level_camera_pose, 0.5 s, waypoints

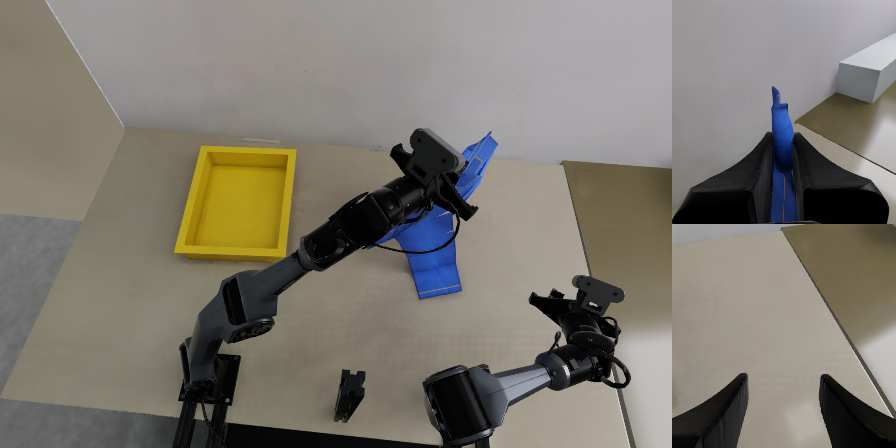R 506 808 284, 35 66 66, 90 -3 -44, 49. L 213 522 415, 74 21 64, 65 0 -76, 12. Camera 1032, 2 87 50, 100 -2 0
R627702321535566566590497456049 L553630354574521564565500424012

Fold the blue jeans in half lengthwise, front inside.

R632700321533565569591498458045 L558625348579511561562497421000
